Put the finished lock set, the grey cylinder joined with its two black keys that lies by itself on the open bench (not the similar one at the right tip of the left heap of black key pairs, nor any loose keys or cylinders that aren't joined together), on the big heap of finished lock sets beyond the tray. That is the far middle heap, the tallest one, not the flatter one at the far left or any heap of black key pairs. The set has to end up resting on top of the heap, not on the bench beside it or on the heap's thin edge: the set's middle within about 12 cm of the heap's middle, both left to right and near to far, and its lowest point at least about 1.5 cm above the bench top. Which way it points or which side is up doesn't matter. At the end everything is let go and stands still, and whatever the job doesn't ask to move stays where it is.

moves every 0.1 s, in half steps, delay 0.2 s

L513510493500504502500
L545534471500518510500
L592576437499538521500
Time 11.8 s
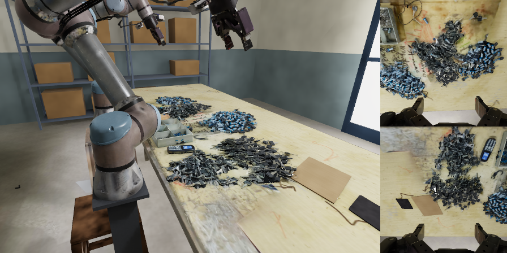C522 R539511416544588517463500593087 L462512598543588519463498593088

L639628392499562531500
L673682345497584542500
L643658366498572535500
L645696331497584540500
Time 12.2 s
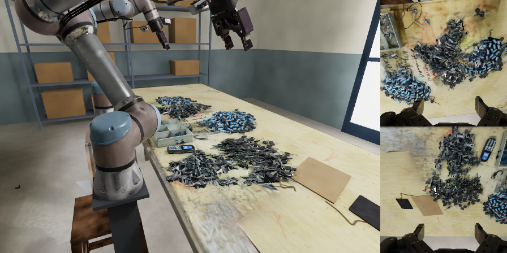C522 R539511416544588517463500593087 L472520591539591513477496597088

L599648370497562530500
L601690333496578536500
L571648371496560528500
L568694332494576534500
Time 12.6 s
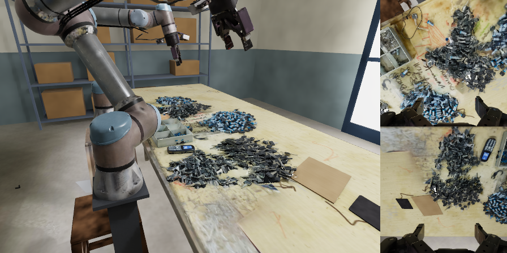C522 R539511416544588517463500593087 L489541573526596502510496599088

L546650370496558528500
L536690338493570532500
L518714321492578537500
L509678354493564530500
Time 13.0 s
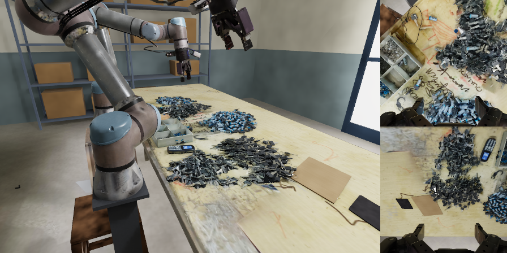C522 R539511416544588517463500593087 L498561555513599494537501593088

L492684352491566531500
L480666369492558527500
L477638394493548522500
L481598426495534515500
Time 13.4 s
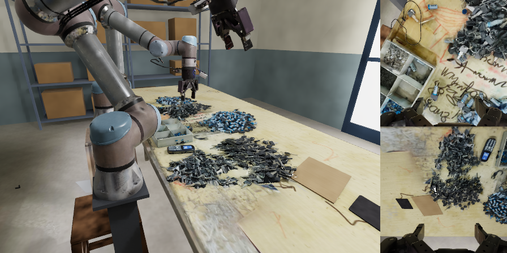C522 R539511416544588517463500593087 L500584537497599490561510578088

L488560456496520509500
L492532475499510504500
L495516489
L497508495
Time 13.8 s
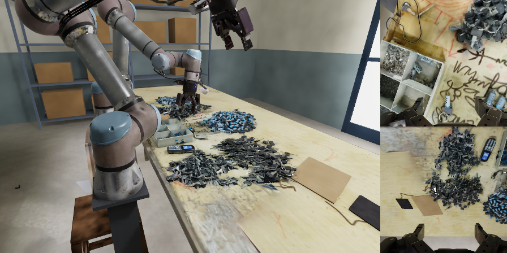C522 R539511416544588517463500593087 L497597526488599488572517567088

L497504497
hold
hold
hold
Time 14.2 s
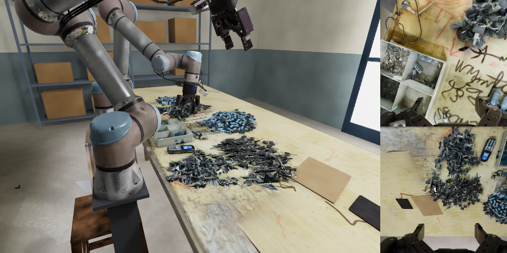C522 R539511416544588517463500593087 L497598525487599488573517566088

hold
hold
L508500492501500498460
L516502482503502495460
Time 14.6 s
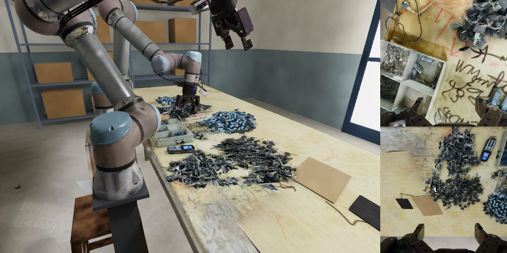C522 R539511416544588517463500593087 L497598525487599489573517566088

L522502472505502495460
L524502470506502492490
L525502467506502492462
L527504465508502492478
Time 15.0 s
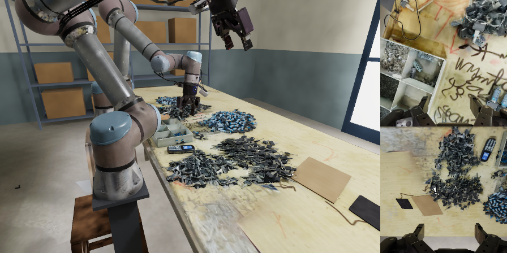C522 R539511416544588517463500593087 L498599524489599490574515566066

L526506463508502490489
L525506465506502492489
L524508464506502492500
L524510464506502492500
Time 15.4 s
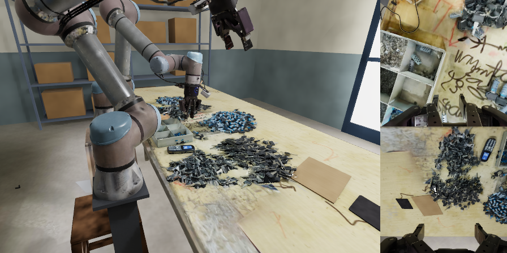C522 R539511416544588517463500593087 L501599520492599493575511566037

L524512462508502490500
L523512466506500490500
L521514466506500492500
L521518466504500493500
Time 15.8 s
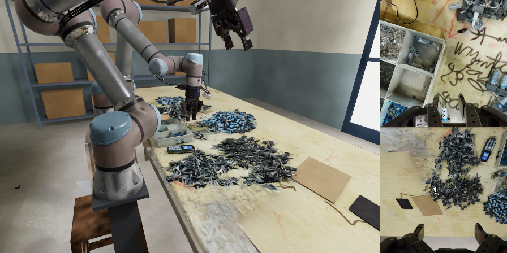C522 R539511416544588517463500593087 L504601515495600496575506565036

L521520466505500495500
L519520467505502495500
L516522472
L513522474
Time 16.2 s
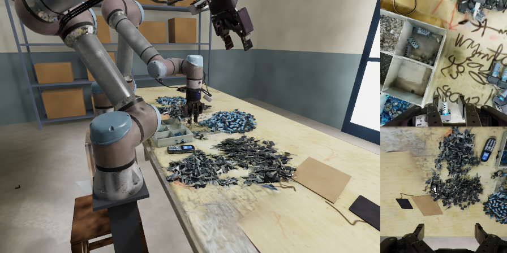C522 R539511416544588517463500593087 L506603511498600499575502566036

L512522479
L510522481
L509520484
L507518486
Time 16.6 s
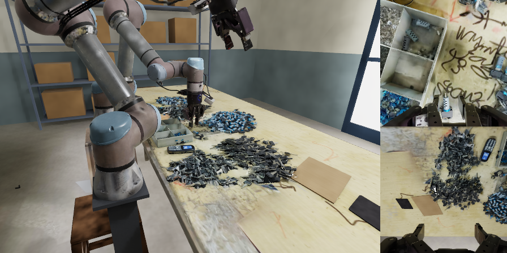C522 R539511416544588517463500593087 L507606508499600500576501565036

L507516488
L506514490
L504514493
L503514495
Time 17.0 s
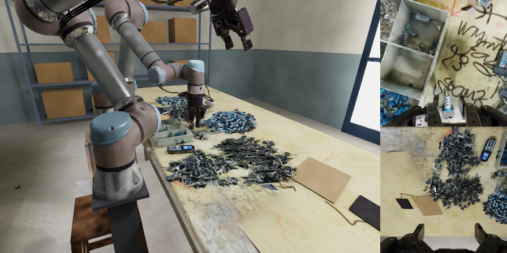C522 R539511416544588517463500593087 L508608507499600500576500565036

L503514495
L503512497
L501512498
L501512498
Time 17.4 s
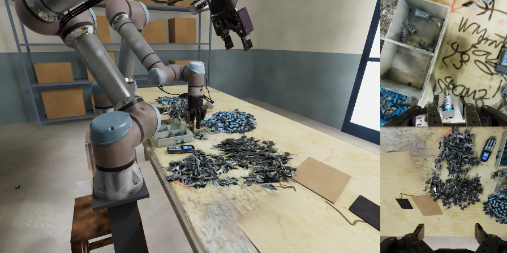C522 R539511416544588517463500593087 L509610506499600500576500565036

L500510498
L500510498
L500510498
L500510500
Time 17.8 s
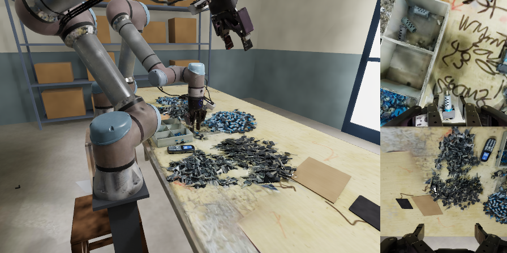C522 R539511416544588517463500593087 L509611506499600500576500565036

L500508500
L502508500
L501508498
L501508498
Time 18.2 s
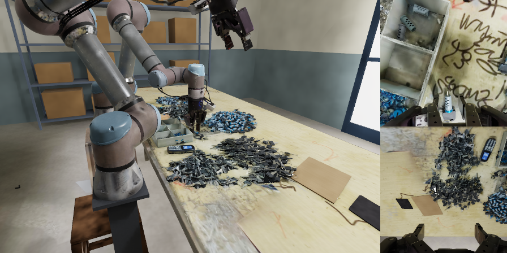C522 R539511416544588517463500593087 L509612506499600500576500565036

L501508498
L500508498
L500506500
L500506500
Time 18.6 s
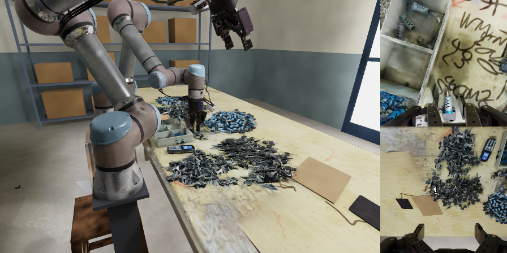C522 R539511416544588517463500593087 L509613506499600500576500565036

hold
hold
hold
hold
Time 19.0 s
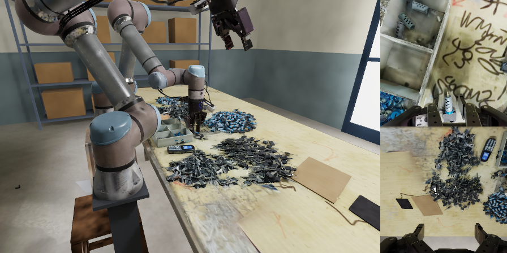C522 R539511416544588517463500593087 L509614505499600500576500565036

hold
L500500500500500500464
L500500500500500500464
L500498500500500500464
hold
L500498500500500500478
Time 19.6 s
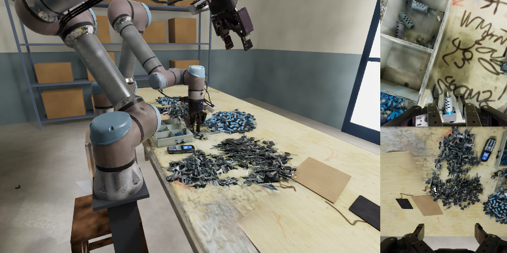C522 R539511416544588517463500593087 L509614505499600500576500565029

L500500500500500500487
L500500500500500500488
L500500500500500500488
hold
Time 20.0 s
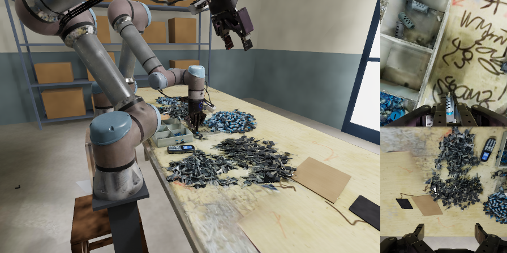C522 R539511416544588517463500593087 L509614506499600500576500565013

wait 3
L500488500
L500476500
L500464500
L502454500
L502450500
L502450500
L501448498
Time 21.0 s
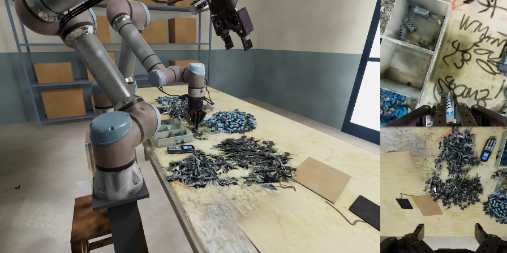C522 R539511416544588517463500593087 L509610506499600500576500565013

L502448500
L502448500
L502448500
L502460500
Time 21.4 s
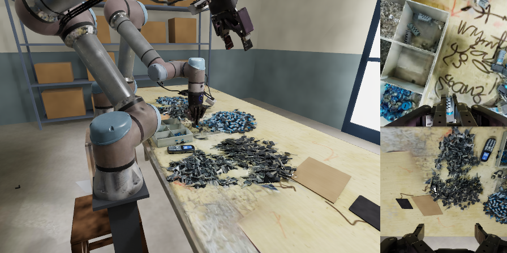C522 R539511416544588517463500593087 L509604506499600500576500565013

L502472500
L502484500
L502492500
L500496500
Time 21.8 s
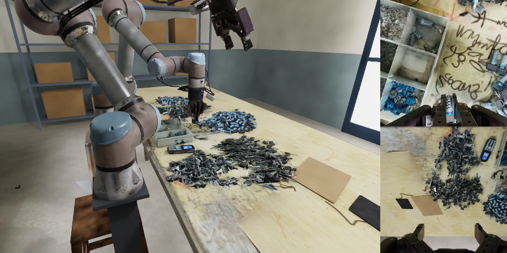C522 R539511416544588517463500593087 L509599506499600500576500565013

hold
hold
hold
hold
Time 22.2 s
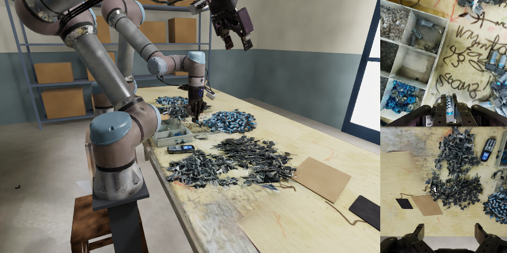C522 R539511416544588517463500593087 L509598506499600500576500565013

hold
L512502509
L545498537500504500490
L594492579500508500490
L641486629500512500490
L676482683500514500490
L645486657500512500490
L648488687500514500490
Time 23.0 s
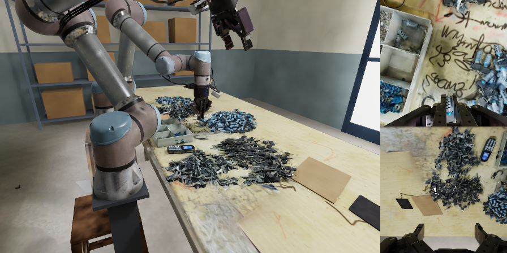C522 R539511416544588517463500593087 L518598513500600500578500563013

L638490704500514500490
L627492711500514500490
L600494682500512500490
L567496630500508500490
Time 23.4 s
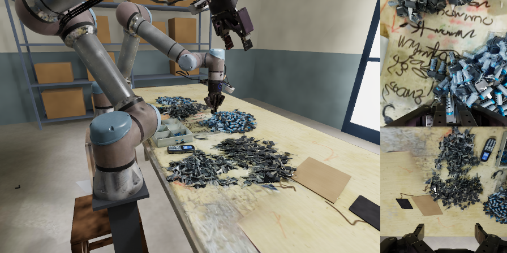C522 R539511416544588517463500593087 L537596535500600500581500558013

L539498581
L520500543
L509500521
L504500509
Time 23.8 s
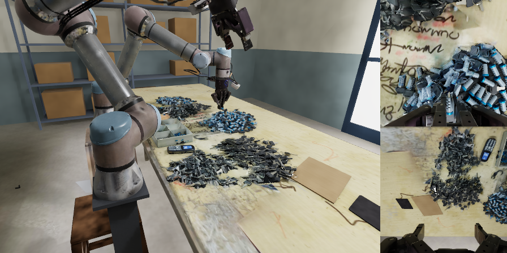C522 R539511416544588517463500593087 L547595553500600500583500555013

hold
hold
hold
hold
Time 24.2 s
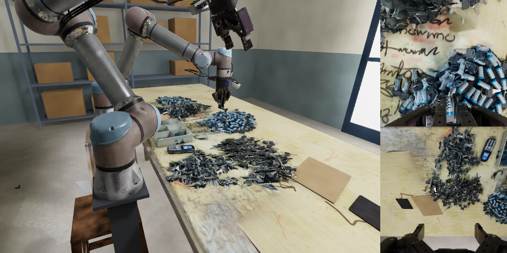C522 R539511416544588517463500593087 L548595555500600500584500555013

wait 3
L500504498
L500506498
L500508500
L500510500
L500512500
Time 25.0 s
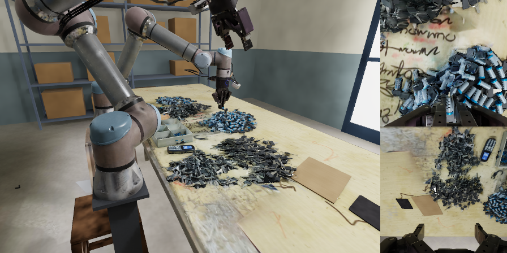C522 R539511416544588517463500593087 L547596555500600500584500555013

L500512502
L500512502
L500510502
L500510502
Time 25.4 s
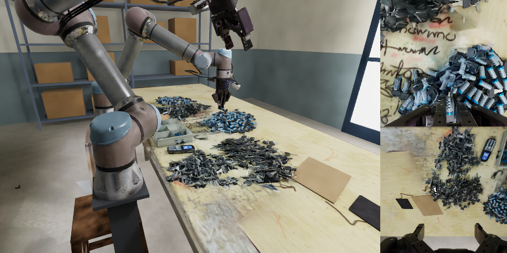C522 R539511416544588517463500593087 L547597555500600500584500555013

L500510502
L500510502
L500510502
L500510502
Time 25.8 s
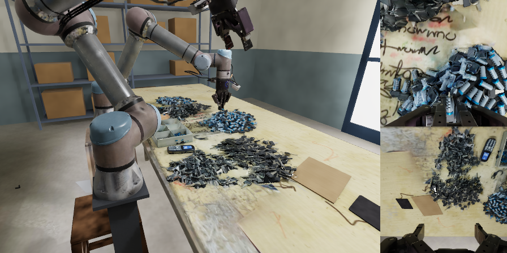C522 R539511416544588517463500593087 L547598555500600500584500555013

L500510502
L500510502
L500508502
L500506502
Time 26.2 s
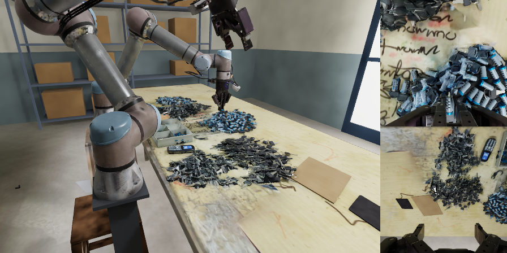C522 R539511416544588517463500593087 L547599555500600500584500555013

L500504502
hold
hold
L500502502500500500531
L500502502500500500531
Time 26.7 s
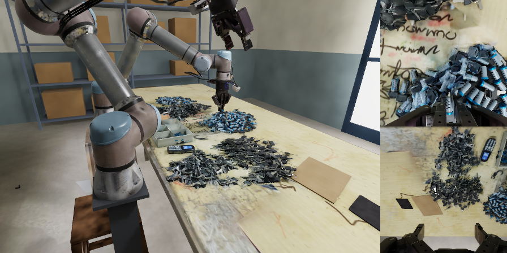C522 R539511416544588517463500593087 L547599555500600500584500555013

L500500500500500500531
L500500500500500500531
L500500500500500500521
L500500500500500500506
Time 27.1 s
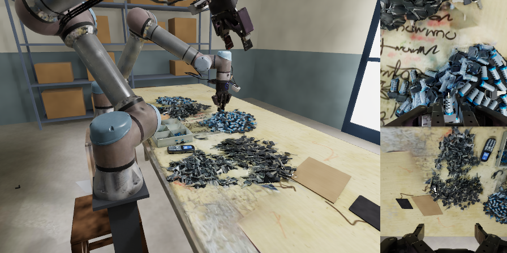C522 R539511416544588517463500593087 L548600555500600500584500555030

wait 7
L500488500
L500476500
L500464500
L500452500
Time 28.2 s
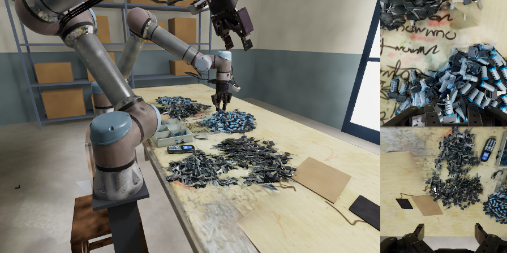C522 R539511416544588517463500593087 L547600555500600500584500555043

L502458500
L502456500
L502454500
L502450500
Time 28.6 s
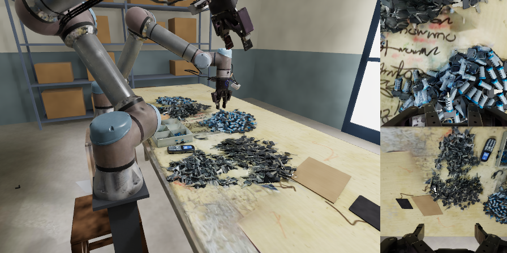C522 R539511416544588517463500593087 L547596555499600500584501555043

L502448500
L502456500
L502468500
L500478500
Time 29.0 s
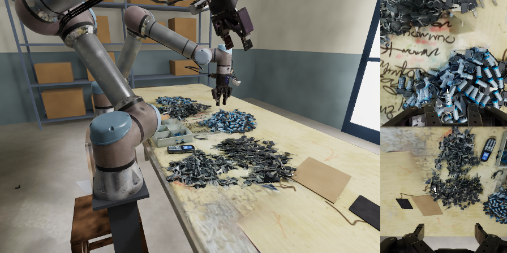C522 R539511416544588517463500593087 L547591555499600500584501555043

L500486500
L500490500
L502494500
L502496500
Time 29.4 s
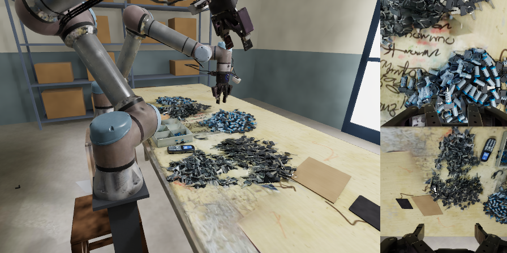C522 R539511416544588517463500593087 L547588555500600500584500555043

hold
hold
hold
hold
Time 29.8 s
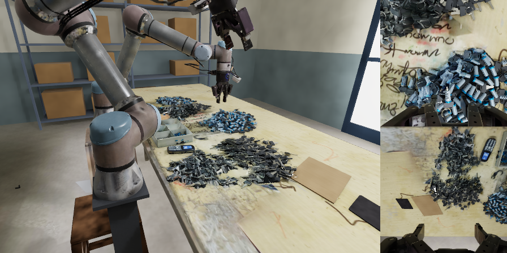C522 R539511416544588517463500593087 L547587555500600500584500555043

hold
hold
hold
hold
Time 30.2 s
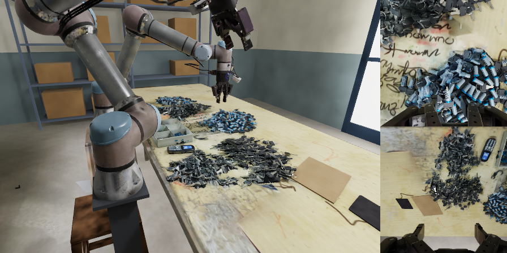C522 R539511416544588517463500593087 L548587555500600500584500555043

hold
hold
hold
hold
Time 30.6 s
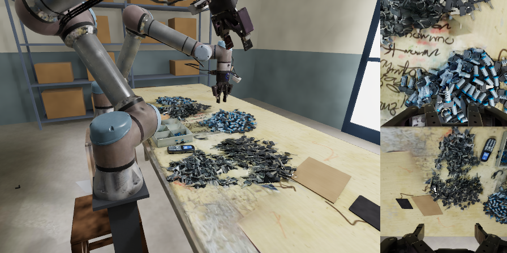C522 R539511416544588517463500593087 L548587555500600500584500555043

hold
hold
hold
hold
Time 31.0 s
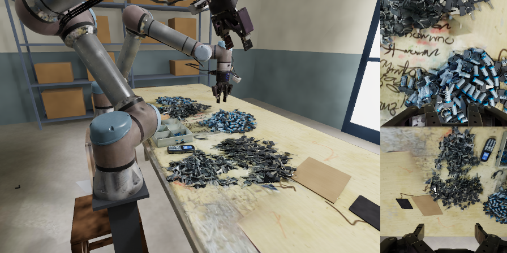C522 R539511416544588517463500593087 L548587555500600500584500555043

done
